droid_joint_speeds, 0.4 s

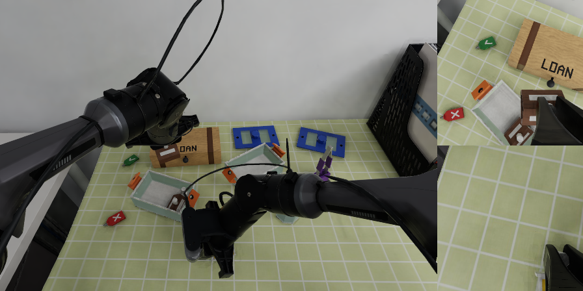R joints 53 115 -70 40 36 -79, 195 93 40, -10 48 -87, 98 21 0, 11. L joints -30 100 -80 27 60 -64, 389 176 175, 45 21 -87, 41 -91 0, 11. Camera 13 42 567, 67 2 -74, 0 -100 -3

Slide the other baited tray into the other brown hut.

[0.00, 0.03, -0.01, 0.03, 0.00, -0.05, 1.00, 0.00, 0.00, 0.00, 0.00, 0.00, 0.00, 1.00]
